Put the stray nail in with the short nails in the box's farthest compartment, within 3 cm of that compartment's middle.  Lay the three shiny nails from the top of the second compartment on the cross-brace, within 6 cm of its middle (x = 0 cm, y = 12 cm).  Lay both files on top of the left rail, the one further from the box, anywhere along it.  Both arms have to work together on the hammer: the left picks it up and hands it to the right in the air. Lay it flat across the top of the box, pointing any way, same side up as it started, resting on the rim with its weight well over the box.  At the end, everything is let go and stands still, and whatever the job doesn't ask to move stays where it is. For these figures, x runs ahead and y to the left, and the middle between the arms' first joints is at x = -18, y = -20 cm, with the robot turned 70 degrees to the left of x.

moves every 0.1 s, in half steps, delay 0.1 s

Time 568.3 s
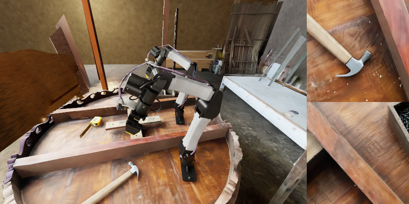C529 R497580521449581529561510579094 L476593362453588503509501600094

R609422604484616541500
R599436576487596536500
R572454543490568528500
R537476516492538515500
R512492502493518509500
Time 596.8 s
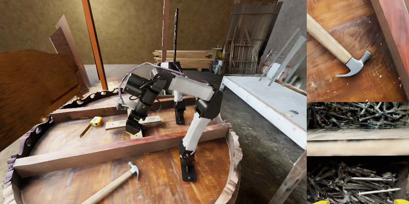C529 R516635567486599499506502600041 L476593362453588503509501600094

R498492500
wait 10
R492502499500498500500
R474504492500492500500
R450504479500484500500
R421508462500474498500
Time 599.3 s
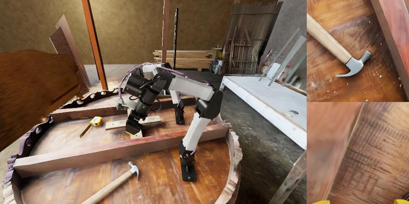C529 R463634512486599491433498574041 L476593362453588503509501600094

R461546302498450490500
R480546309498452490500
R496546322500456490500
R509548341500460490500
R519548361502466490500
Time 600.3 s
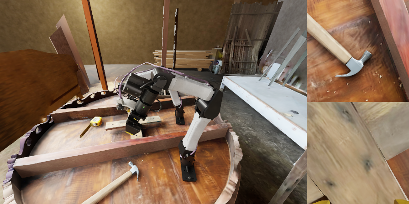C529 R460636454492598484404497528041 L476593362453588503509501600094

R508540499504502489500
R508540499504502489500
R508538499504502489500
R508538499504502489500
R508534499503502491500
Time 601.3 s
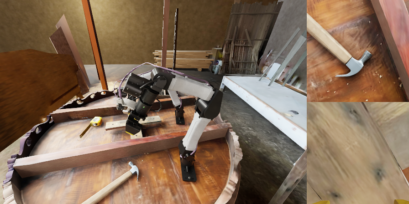C529 R461642454498599486404502529041 L476593362453588503509501600094

R498494500
R498494498
R498494500
hold
hold
hold
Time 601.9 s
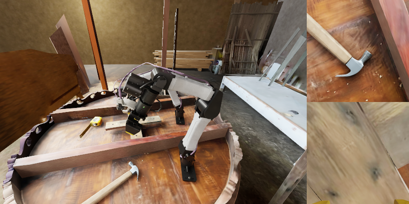C529 R460641454497599486404501529041 L476593362453588503509501600094

hold
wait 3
R500514500
R500526500
R500534500
R502532500
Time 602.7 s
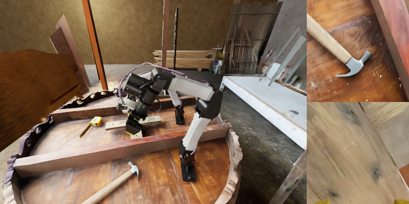C529 R461643454497599486404501529041 L476593362453588503509501600094

R500530500
R498526498
R500528500
R500530500
R502532500
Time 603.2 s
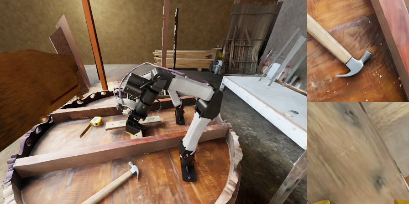C529 R461646454497599486404501529041 L476593362453588503509501600094

R502528500
R502522500
R500516500
R500514500
R502514500
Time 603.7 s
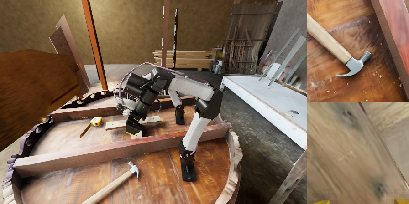C529 R460648454497599486404501529041 L476593362453588503509501600094

R504512499
R502506500
hold
hold
R500500500500500500514
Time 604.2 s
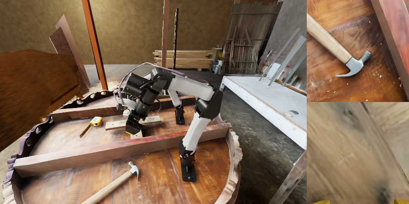C529 R461650454497599486404501529041 L476593362453588503509501600094

R502500500500500500511
R502500500500500500507
hold
hold
hold
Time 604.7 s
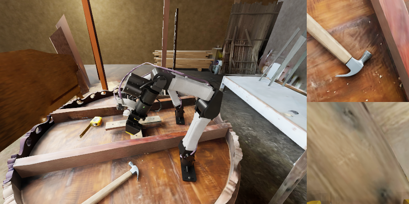C529 R461650454497599486404501529053 L476593362453588503509501600094

R500482500
R500466500
R500450500
R498436500
R500448500
R504464501
R506478501
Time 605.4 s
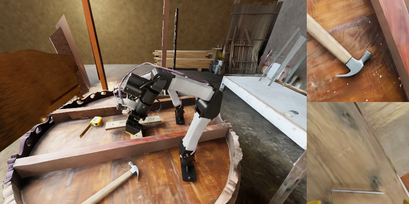C529 R460644454497599486404502529053 L476593362453588503509501600094

R504480501
R500478500
R500478500
R498480500
R498484500
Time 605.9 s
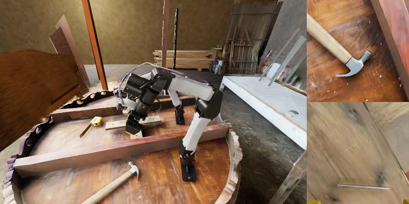C529 R461643454498599486404503529053 L476593362453588503509501600094

R498488500
R498488500
R498490500
R498492500
R500496500
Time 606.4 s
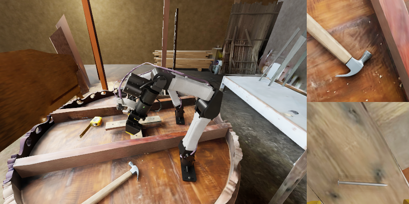C529 R461642454498599486404502529053 L476593362453588503509501600094

hold
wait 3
R499502504500504500500
R493500521500514500500
R489500548500528498500
R484498577502548498500
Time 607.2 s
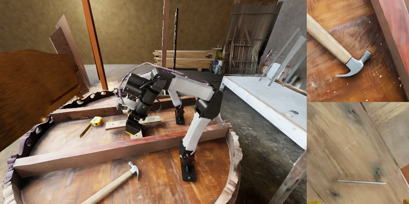C529 R461641455497599486405502532053 L476593362453588503509501600094

R481496612501566496500
R483494636503582493500
R492490653503594493500
R502488670503606491500
R516490682502614490500
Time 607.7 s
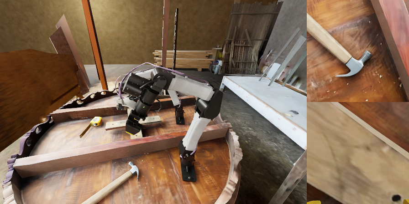C529 R457640482493599490433503575053 L476593362453588503509501600094

R534490691500624490500
R551492696500630490500
R571496695500634490500
R589492691500636490500
R603492682500636490500
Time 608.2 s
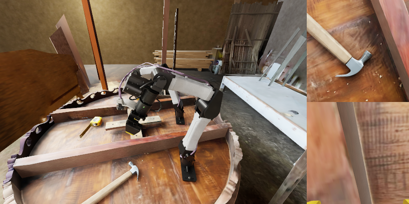C529 R468637523492600497511504599053 L476593362453588503509501600094

R617492668499636492500
R627494654499632492500
R634496635499626492500
R634494619499620492500
R631496601499612492500
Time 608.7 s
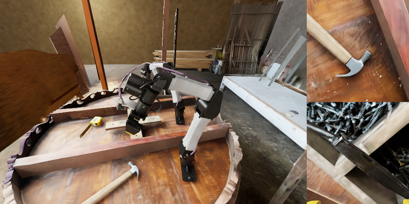C529 R494634555495600502582503557053 L476593362453588503509501600094

R624500582499602492500
R613504563499588492500
R597508548497574494500
R575508537499558494500
R548508525499540496500
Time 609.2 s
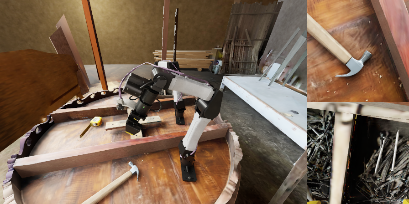C529 R516633568499600504600501504053 L476593362453588503509501600094

R525508514499524496500
R511508508499512496500
R509508507499508496500
R507508507499506496500
R507508509499504496500
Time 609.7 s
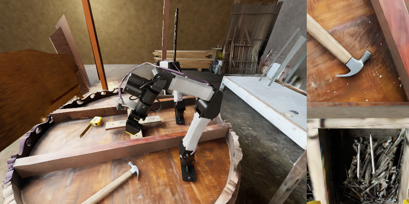C529 R518633569499600504600501496053 L476593362453588503509501600094

R507508509499504496500
R507510507
R505512503
R502512502
R502512502
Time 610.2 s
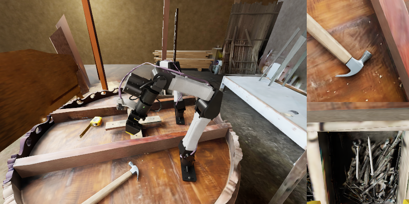C529 R518632570500600505600500495053 L476593362453588503509501600094

R500510502
R500504500
hold
hold
hold
R502520502500500500472
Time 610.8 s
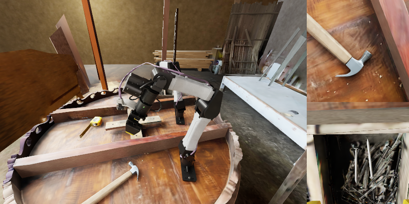C529 R519634570501600503600499495053 L476593362453588503509501600094

R505540503500500500472
R505540503500500500485
R505544503
R501540508
R501544506
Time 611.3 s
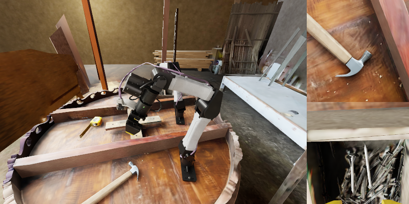C529 R519640570502600502600499494025 L476593362453588503509501600094

R501532506
R499526508
R501526506
R501530504
R502532502
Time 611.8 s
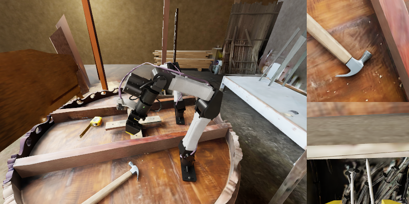C529 R519644570501600503600499494025 L476593362453588503509501600094

R502530502
R502532502
R502528502
R502524500
R502518500
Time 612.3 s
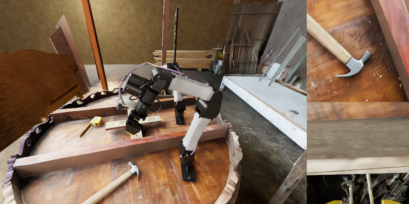C529 R519647571501600504600499493025 L476593362453588503509501600094

R502516498
R502514498
R502514498
R502512498
R502510498
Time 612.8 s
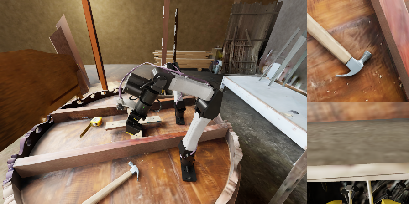C529 R520648571501600504600499493025 L476593362453588503509501600094

R500506498
R498504498
R498504498
R498504498
R498504498
R500504498
R498504498
R498504498
R498504498
R500504498
hold
R500504498500500500475
R498504498500500500475
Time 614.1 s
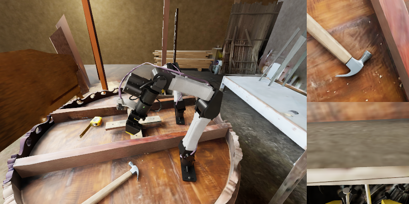C529 R519648571500600504600500494009 L476593362453588503509501600094

R502504498500500498491
R504504497
R504504497
R504504497
R503484495
R503462495
R503442493
R503424493
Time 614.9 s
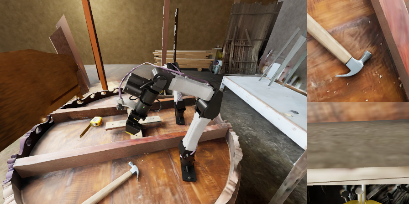C529 R520647571501600503600499494004 L476593362453588503509501600094

R503412495
R505410491
R506430489
R506452489
R506468489
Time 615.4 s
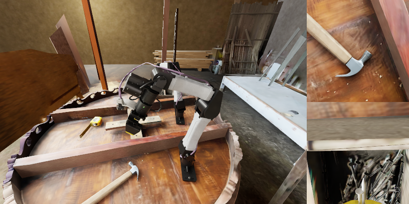C529 R519637571501600504600499494004 L476593362453588503509501600094

R505470493
R502470498
R502470500
R500474500
R502482498
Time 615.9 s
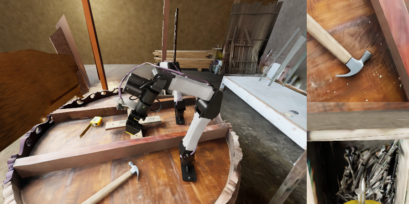C529 R520635571501600503600499494004 L476593362453588503509501600094

R502488498
R500488500
R500490502
R500490502
R500492502
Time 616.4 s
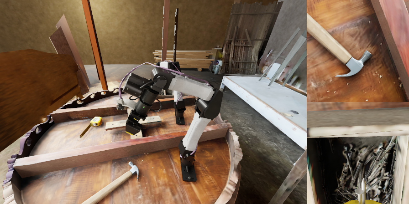C529 R520635570502600503600498494004 L476593362453588503509501600094

R498494500
hold
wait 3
R494502499500498500497
R476504492500494500497
R451504481500486500497
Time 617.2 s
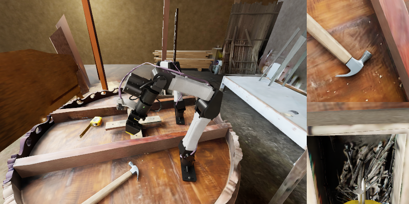C529 R520633570501600504600499494003 L476593362453588503509501600094

R420506466500478500497
R393508448498470500497
R376512432498464500497
R365514414498460500497
R358518395498456500497
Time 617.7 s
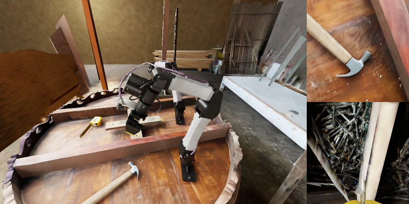C529 R499633558501600504599499517003 L476593362453588503509501600094

R355522373498454500497
R359526352498450500497
R368530332498448498497
R384532314497448496497
R402534301497448496497
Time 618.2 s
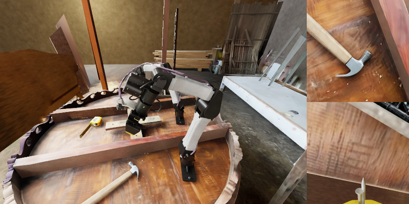C529 R469634526497600505584500553003 L476593362453588503509501600094

R423538293497448494497
R447540292497448494497
R466538295499450494497
R485540300499452492497
R501538312499454494497
